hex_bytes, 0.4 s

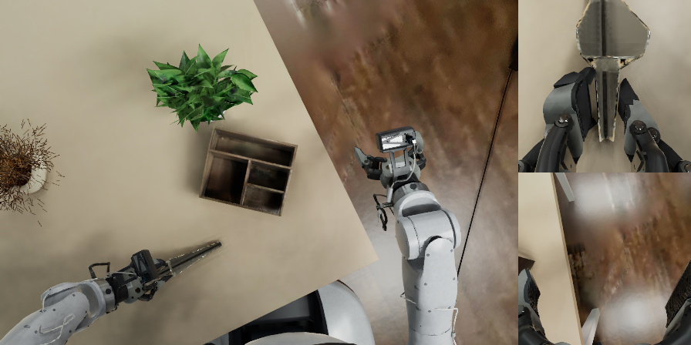R 261 1181 145, -18 61 77, 98 2 22, 121. L -225 1348 -146, 72 64 26, 43 -12 -89, 20. Camera 1375, 0 100 7, 100 0 0

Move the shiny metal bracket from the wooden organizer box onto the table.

8008008008008008000007FB805800800800800B7B
